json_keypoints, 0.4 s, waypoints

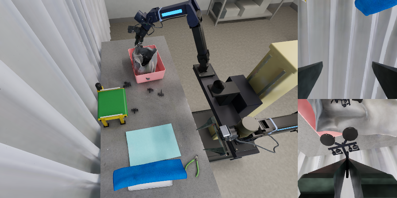R 430 -526 234, 49 -14 -86, 27 96 0, 5. L 247 251 290, 99 -1 -10, 0 100 -9, 86. Camera 514 405 934, -10 -53 -84, -98 19 0
{"right": {"points": [370.8, -509.6, 337.0, 426.5, -538.1, 233.9, 433.1, -514.4, 233.8]}, "left": {"points": [127.2, 252.9, 302.4, 246.8, 304.0, 285.5, 246.3, 198.8, 294.9]}}

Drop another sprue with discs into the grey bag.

{"right": {"points": [368.7, -517.0, 336.4, 426.0, -542.8, 233.6, 431.2, -523.5, 233.6]}, "left": {"points": [127.2, 252.9, 302.3, 246.8, 303.9, 285.4, 246.3, 198.7, 294.8]}}
